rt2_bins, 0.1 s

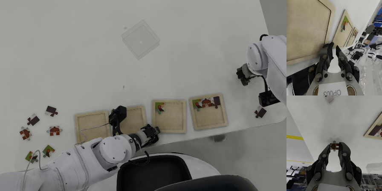R 468 -347 36, 2 -1 -100, -13 99 -2, 26. L 348 -20 16, 30 -65 -70, 29 -64 71, 6. Camera 131 59 1392, 24 -4 -97, -18 -98 0

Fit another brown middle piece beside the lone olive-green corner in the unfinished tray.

0 126 136 128 127 128 140 203 128 128 128 128 128 128 238
